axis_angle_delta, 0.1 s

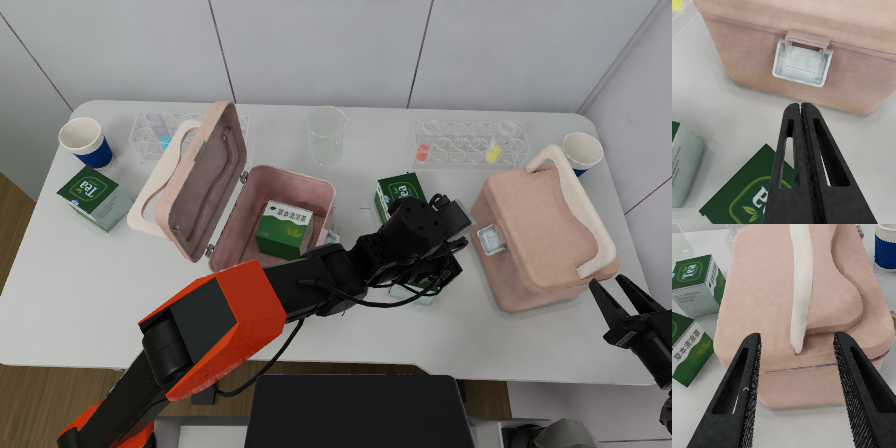R 215 -382 187, 93 26 -26, 22 -96 -19, 41. L 293 -190 150, 44 -80 -41, -87 -49 1, 0. Camera 2 9 776, 46 -1 -89, 1 -100 2

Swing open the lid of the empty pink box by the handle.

right position: 0.0 0.0 0.0; gripper: 4.2
left position: 0.0 -0.1 0.1; rotation: -0.16 -0.52 0.84 0.3; gripper: 0.1
